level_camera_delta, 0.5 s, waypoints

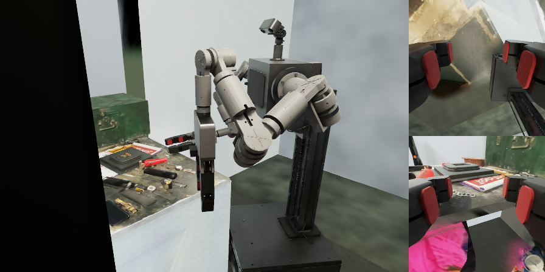R -217 624 1531, -95 14 -29, -30 -2 95, 106. L 1 507 787, 1 100 1, -8 -1 100, 106. Camera 656, 0 34 94, 100 0 0

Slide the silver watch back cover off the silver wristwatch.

R504490497501500499500 L500500500500500500500
